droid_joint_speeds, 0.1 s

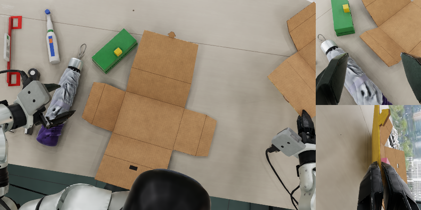R joints -6 -62 8 -7 -9 -1 11, 343 -246 79, 91 23 -35, 41 -28 87, 3. L joints 34 60 61 -19 -38 35 -70, 187 288 126, 64 -50 -58, -62 -78 0, 65. Camera 77 26 922, 21 7 -98, 33 -95 0

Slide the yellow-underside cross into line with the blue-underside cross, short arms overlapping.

[0.61, -0.14, -0.34, -0.55, 0.10, 0.14, -0.11, 1.00, 0.00, 0.00, 0.00, 0.00, 0.00, 0.00, 0.00, 0.20]
